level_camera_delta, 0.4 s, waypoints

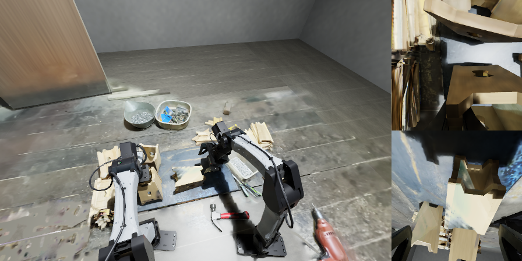R 51 706 424, -55 83 -1, 27 16 -95, 94. L -241 698 340, -13 94 32, 97 6 22, 12. Camera 862, 1 75 67, 100 -2 0

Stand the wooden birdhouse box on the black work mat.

R500523487485503489502 L497508497501498503488
